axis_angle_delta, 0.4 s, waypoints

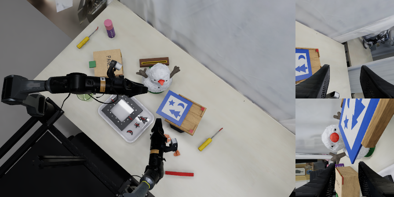R 320 -179 184, 77 55 -31, -18 -29 -94, 30. L 338 -63 439, 65 -68 -34, -14 -55 83, 41. Camera 170 -243 1273, 18 16 -97, 67 -74 0

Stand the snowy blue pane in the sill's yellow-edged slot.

right position: 0.3 1.0 -0.6; rotation: 0.92 0.13 0.38 7.5
left position: 0.0 0.0 0.0; gripper: 4.0
